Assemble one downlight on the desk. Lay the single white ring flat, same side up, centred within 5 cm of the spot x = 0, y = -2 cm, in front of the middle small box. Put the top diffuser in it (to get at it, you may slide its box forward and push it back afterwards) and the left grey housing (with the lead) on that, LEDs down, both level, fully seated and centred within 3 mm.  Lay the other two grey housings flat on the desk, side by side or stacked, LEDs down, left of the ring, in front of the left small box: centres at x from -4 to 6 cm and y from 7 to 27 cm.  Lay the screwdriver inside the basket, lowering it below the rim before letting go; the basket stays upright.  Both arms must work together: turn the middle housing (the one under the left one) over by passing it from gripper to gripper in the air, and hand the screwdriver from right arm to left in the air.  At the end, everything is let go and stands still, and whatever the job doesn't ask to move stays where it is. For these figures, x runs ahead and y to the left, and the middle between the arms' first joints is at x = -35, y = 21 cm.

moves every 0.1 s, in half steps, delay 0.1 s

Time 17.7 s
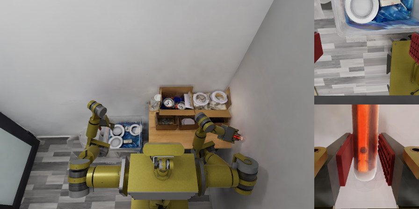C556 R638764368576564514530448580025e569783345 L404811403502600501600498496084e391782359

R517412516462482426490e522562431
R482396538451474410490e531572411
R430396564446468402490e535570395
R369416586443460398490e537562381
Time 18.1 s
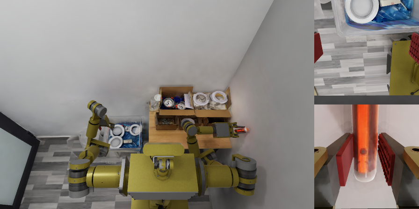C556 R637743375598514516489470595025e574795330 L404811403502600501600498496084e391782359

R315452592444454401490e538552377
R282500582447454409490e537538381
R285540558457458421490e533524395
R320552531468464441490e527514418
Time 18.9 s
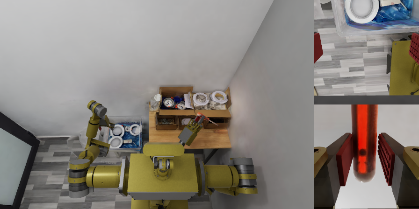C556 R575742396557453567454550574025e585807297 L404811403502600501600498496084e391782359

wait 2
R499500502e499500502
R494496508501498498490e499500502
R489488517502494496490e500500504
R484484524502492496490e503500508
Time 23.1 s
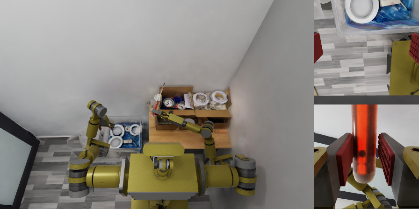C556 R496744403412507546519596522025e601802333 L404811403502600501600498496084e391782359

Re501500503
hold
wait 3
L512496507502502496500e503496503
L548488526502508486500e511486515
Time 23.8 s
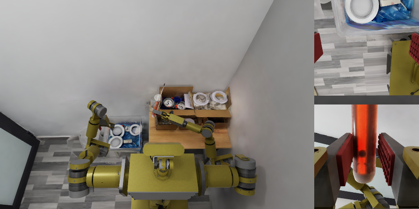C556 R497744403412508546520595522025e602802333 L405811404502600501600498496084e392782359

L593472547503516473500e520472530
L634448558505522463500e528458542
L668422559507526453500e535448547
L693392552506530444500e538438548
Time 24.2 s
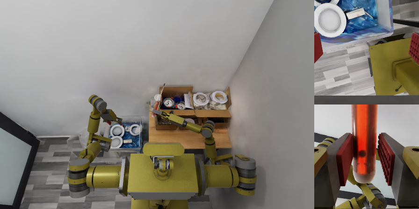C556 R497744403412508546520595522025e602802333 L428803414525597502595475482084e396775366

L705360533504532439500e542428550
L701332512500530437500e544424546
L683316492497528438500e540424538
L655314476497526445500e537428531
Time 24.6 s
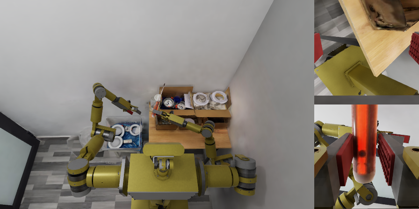C556 R497744403412508546520595522025e602802333 L472771419566575492567436463084e405761375

L622332468496522453500e531438524
L582368469495516465500e524454514
L544420482498510480500e516470509
L516472494499504493500e506488502
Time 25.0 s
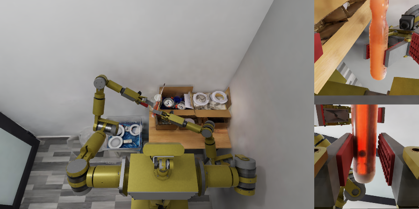C556 R497744403412508546520595522025e602802333 L496739413584550479538418457084e411749380

L503496499
hold
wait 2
L517514496e517512496
L548536489e547532487
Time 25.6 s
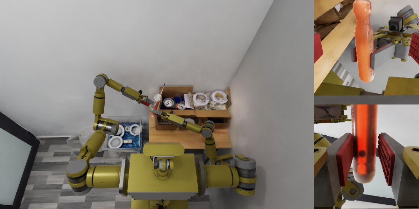C556 R497744403412508546520595522025e602802333 L498737413585548478536417457084e412748380

L553536487e554534484
L527516492e527516492
L508504497
hold
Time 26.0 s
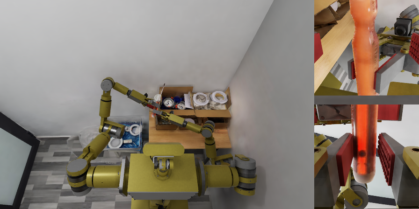C556 R497744403412508546520595522025e602802333 L505743411585548477536417458084e420753378

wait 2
L500500500500500500491
L500500500500500500491
L500500500500500500483
L500500500500500500483
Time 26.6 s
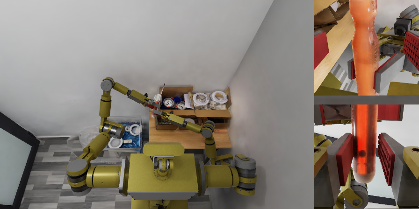C556 R497744403412508546520595522025e602802333 L505743411585548477536417458073e420753378

L500500500500500500483
L500498500500500500483
L500500500500500500483
L500500500500500500483
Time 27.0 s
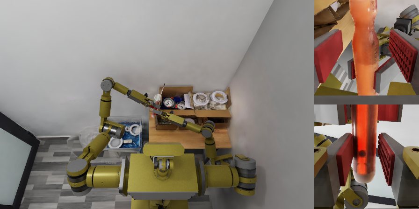C556 R497744403412508546520595522025e602802333 L505743411585548477536417458045e420753378

L500500500500500500483
L500500500500500500483
L500500500500500500483
L500500500502500501487
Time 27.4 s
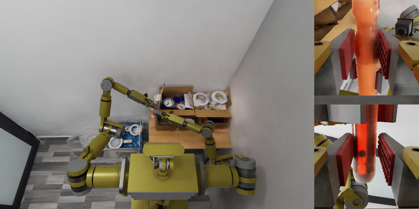C556 R497744403412508546520595522025e602802333 L505743411585548478536417458023e420753378

L500500500500500500491
L500500500500500500491
L500500500500500500491
hold
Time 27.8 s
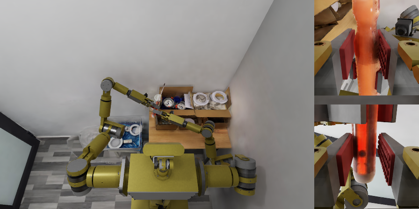C556 R497744403412508546520595523025e602802333 L505743411585548478536417458022e420753378

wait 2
R500500500500500500515
R499500502500500500515
R500500500501500498512
hold
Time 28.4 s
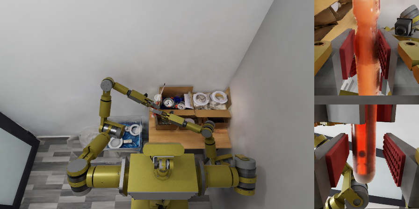C556 R497744403412508546520596522037e602802333 L505743411585548478536417457022e419753378

hold
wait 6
L478504510e479496504
L435508531e437484511
L424506536e429480509
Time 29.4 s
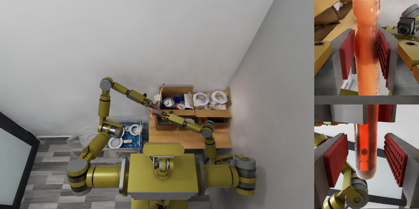C556 R497744403412508546520595522038e602802334 L501744412585548477536417457022e417753378

L459502520e465488505
L491502507
hold
hold
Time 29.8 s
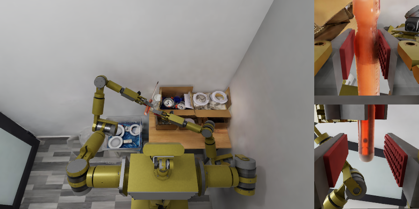C556 R497744403412508546520595522038e602802334 L494744416585548478537417458022e407752379

hold
L468534519489488506490e484514496
L385626563461462521490e444548479
L291724580432436534490e403578457
L359650541454458522490e436554467
L339654511453454524490e433552459
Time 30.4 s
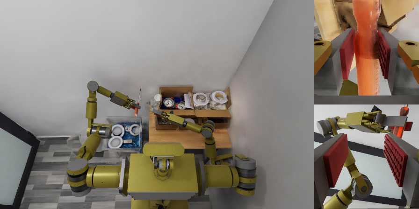C556 R497744403412508546520595522038e602802334 L467773428582556486557418498022e396761374

L278702492435438536490e411562439
L325656473448454526490e430544449
L429558483481482509490e472514480
L488510497
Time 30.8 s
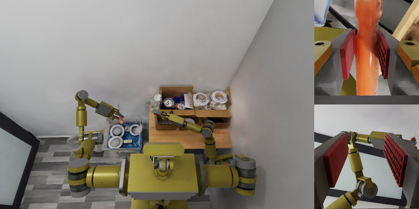C556 R497744403412508546520595522038e602802334 L432804426573567490564437545022e383770365

hold
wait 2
L502518501496498505490e502500501
L508568506489494515490e510510498
L513628510482488527490e519520495
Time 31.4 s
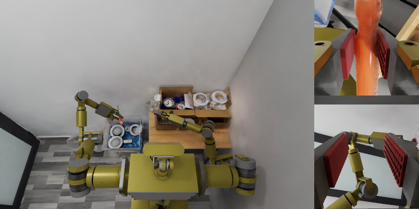C556 R497744403412508546520595522038e602802334 L432808427571570491565440548022e383771365

L510680502479484541490e528532490
L501714492483484551490e535540484
L491728481491490559490e539544479
L484720476500498558490e543544479
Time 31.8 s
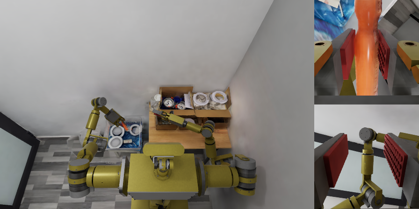C556 R497744403412508546520595522038e602802334 L432848428545588489573470562022e389777362

L485698474506508552490e546542478
L488662476511514546490e542536476
L498624484515516537490e536534476
L509586489514516523490e528526479
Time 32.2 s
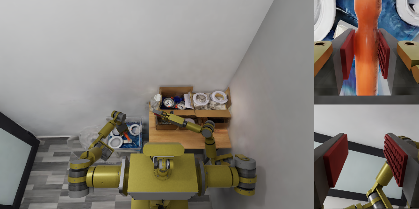C556 R497744403412508546520595522038e602802334 L429888425509599495582495557022e398785358

L509550489508512512490e516516487
L504518495502506505490e506504496
hold
hold
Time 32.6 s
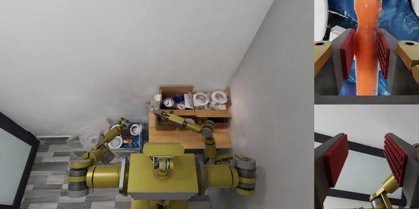C556 R497744403412508546520595522038e602802334 L430897422500600499586500551022e401789355

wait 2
L500502500
L500504500
L502504501
L500504500
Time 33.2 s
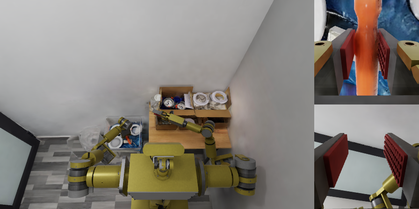C556 R497744403412508546520595522038e602802334 L431898423500600499586500551022e402788356

L500504500
L500506500
L500504500
L500504500
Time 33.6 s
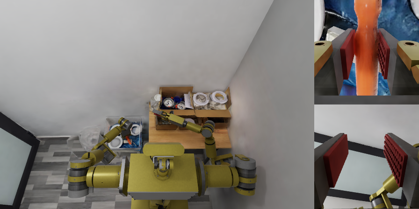C556 R497744403412508546520595522038e602802334 L431899423500600499586500551022e402788356

L500504500
L500504500
L500504500
L500504500
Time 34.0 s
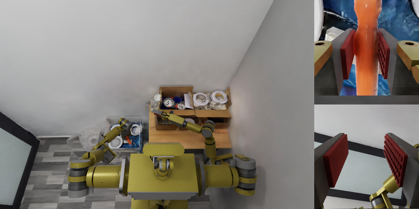C556 R497744403412508546520595522038e602802334 L431900423500600499586500551022e403788356

L500504500
L500504500
L500500500
L500500500
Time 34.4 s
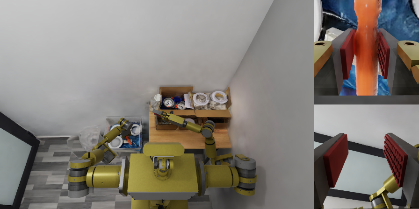C556 R497744403412508546520595522038e602802334 L431900423500600500586500551022e403788356

hold
hold
L500500500500500500529
L500500500500500500529
L500500500500500500523
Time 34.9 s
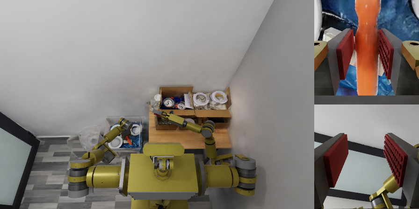C556 R497744403412508546520595522038e602802334 L431900423500600500586500551035e403788356

L500500500500500500505
hold
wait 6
L500460500
L500420500
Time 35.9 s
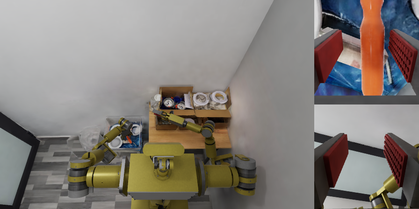C556 R497744403412508546520595522038e602802334 L431898423500600499586500551049e402788356

L501414503500500500533
L499422502500500500533
L498420504503500499525
L501418503503500499507
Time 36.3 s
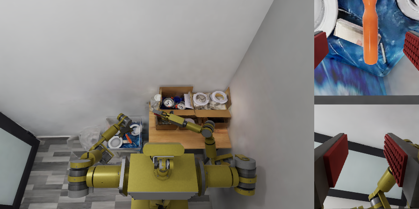C556 R497744403412508546520595522038e602802334 L431881422500600499586500551079e398788356

L501422503
L499422502
L500456504
L501488503
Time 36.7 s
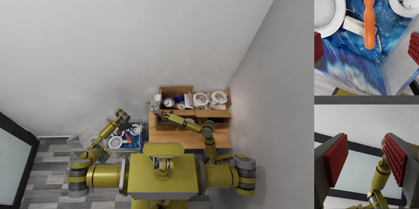C556 R497744403412508546520595522038e602802334 L431865423500600500586500551083e395786357

hold
hold
R502504505502502496500e497498501
R508512516507506488500e492494510
R519518532514512478500e486490518
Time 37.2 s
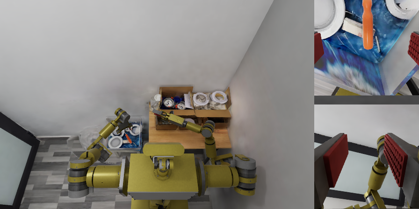C556 R498746404412510547524594523038e601801335 L431863424500600500586500551083e395786357

R538522550518518466500e478482528
R556522564519524460500e470478535
R576520573515530459500e468474536
R594514571512534460500e466472536
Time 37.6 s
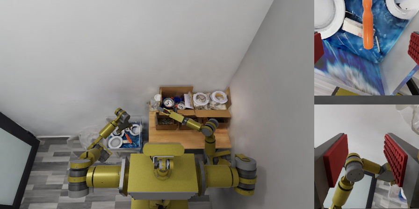C556 R508752416426526562552581528038e596797340 L431863424500600500586500551083e395786357

R606504563509536463500e466470534
R612504553502536468500e467468532
R608498538499532476500e471470527
R593500521497528481500e476474522
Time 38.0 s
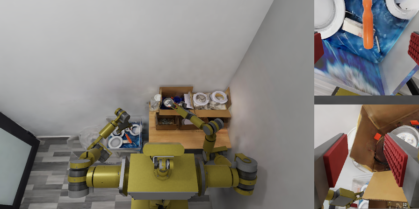C556 R532754429455540580578562513038e589791347 L431863424500600500586500551083e395786357

R567496511496522488500e482480518
R538496503496512494500e488486512
R513498501e497496503
hold
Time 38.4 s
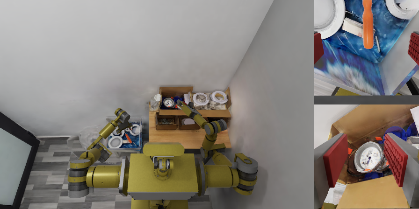C556 R545754431470545584583555500038e586787351 L431863424500600500586500551083e395786357

hold
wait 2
R506500507e500500500
R519506521497506497500e498494506
R540514538493516491500e492484514
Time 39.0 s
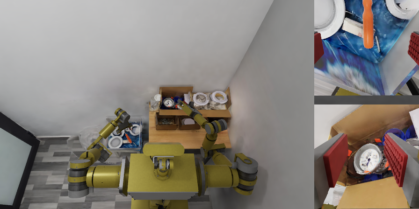C556 R546754433471546584584555499038e585786351 L431863424500600500586500551083e395786357

R555516549490520487500e487476521
R568520554487524484500e483470525
R579522555484528480500e480464526
R584522548481528477500e480460528
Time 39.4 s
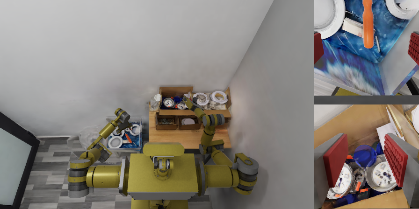C556 R560758443491555583587544480038e583781356 L431863423500600500586500551083e395786357

R588522539480528476500e480458528
R587514525482528475500e479458524
R581508514480528474500e480458522
R576502504480526474500e480458522
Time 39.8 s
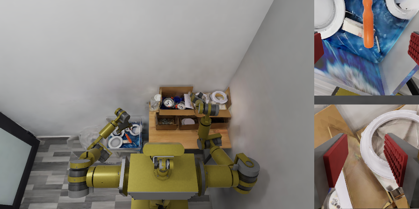C556 R580763450520566572587522455038e578773361 L431864423500600500586500551083e395786357

R567494495483520478500e482464516
R553492492486516481500e486472512
R537492494491512485500e490478509
R521494496495508491500e496488505
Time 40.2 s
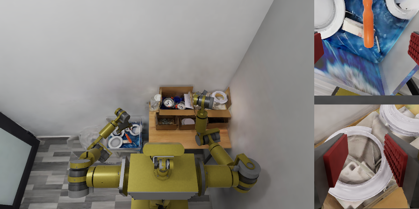C556 R594762449541569559581503441038e575766364 L431864423500600500586500551083e395786357

R505498498e498494504
hold
hold
hold
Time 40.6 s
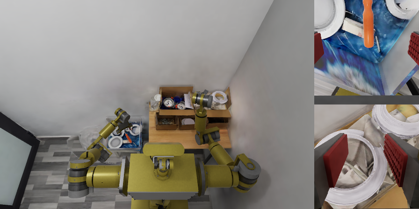C556 R595761449544569557579500439038e576764366 L431864423500600500586500551083e395786357

hold
R508524501493500506500e522502509
R525566497480500516500e561506525
R533570494479500515500e568508524
R521532496491502507500e537504511
R509504499
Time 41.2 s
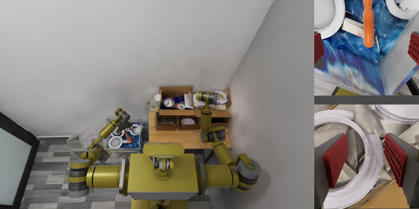C556 R599772448538579549579500439038e584765369 L431864423500600500586500551083e395786357

hold
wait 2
R500500500500500500494
R500500500500500500494
R500500500500500500488
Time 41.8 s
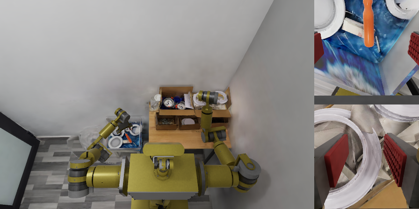C556 R599772448538579549579500439034e585765369 L431864423500600500586500551083e395786357

R500500500500500500488
R500500500500500500488
R500500500500500500489
R500500500500500500491
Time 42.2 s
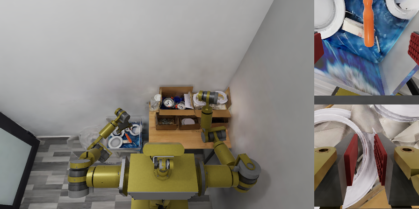C556 R599772448538579549579500439016e585765369 L431864423500600500586500551083e395786357

R500500500500500500492
R500500500500500500495
R500500500500500500495
R500502500500500500495
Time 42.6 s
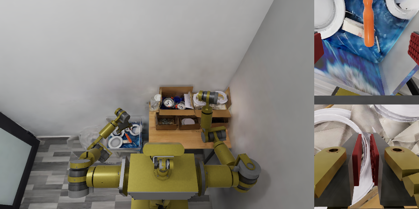C556 R599772448538579549579500439008e585765369 L431864423500600500586500551083e395786357

R500500500500500500504
hold
hold
hold
R493482497503494497500e496498500
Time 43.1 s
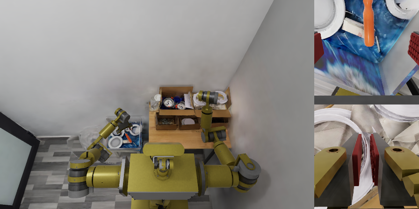C556 R599772448538579549579500439008e585765369 L431864423500600500586500551083e395786357

R481446488507484494500e487490501
R480440485509484495500e486488503
R490470494505492498500e494494500
R498494499
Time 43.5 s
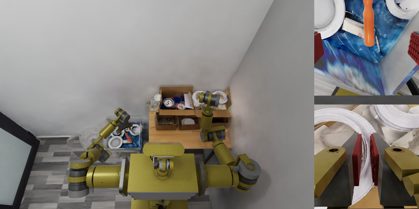C556 R596764446535575555584500446008e583764369 L431864423500600500586500551083e395786357

hold
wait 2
R493500497500496500500e498502499
R470500490498484499500e495502496
R441500480494468498500e492502494
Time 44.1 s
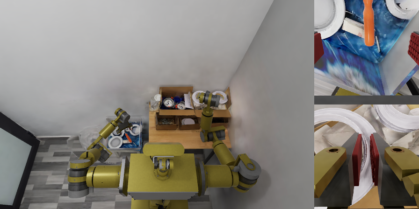C556 R595763445534575556586499449008e582764369 L431864423500600500586500551083e395786357

R417498470493454497500e488504493
R401496457493442495500e484504491
R386492440495432491500e481506488
R385490428499426487500e479506487
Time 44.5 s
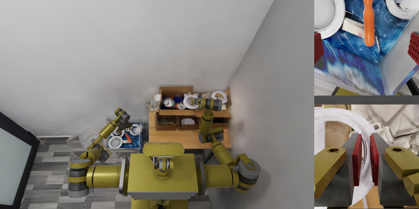C556 R576762437513578561599494487008e580765367 L431864423500600500586500551083e395786357

R384490415502418484500e480508485
R393488403506418481500e480506485
R406490398512420477500e480506485
R421494398514422476500e480508485
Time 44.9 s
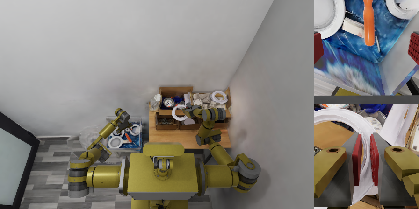C556 R552760418485576563586479547008e576766364 L431864423500600500586500551083e395786357

R437498402516428476500e482506486
R450500412517438479500e484506487
R465502427515450480500e487502490
R478504448512464486500e490502494
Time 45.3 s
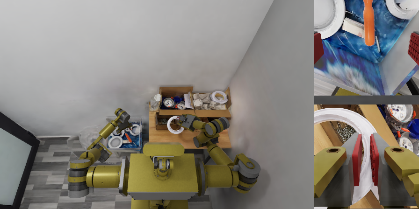C556 R538760398466574559546458579008e572768362 L431864423500600500586500551083e395786357

R486502470508480492500e493502495
R496502490502494496500e496500498
hold
hold
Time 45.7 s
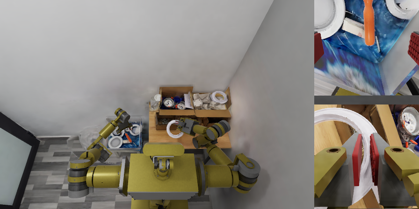C556 R536760393463573557533453582008e571768360 L431864423500600500586500551083e395786357

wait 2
R502502501e501502498
R507506503497498503500e499508493
R514514508491496505500e499516487
R521526511486496507500e500522480
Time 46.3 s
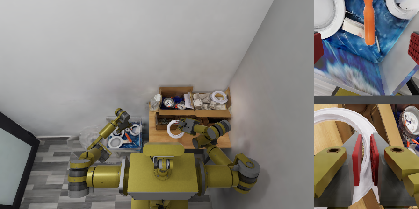C556 R537761393461574555531454583008e571769359 L431864423500600500586500551083e395786357

R530538512483496510500e500528474
R540550514480496511500e500530470
R547562511478496510500e500532468
R552576504478496512500e502534464
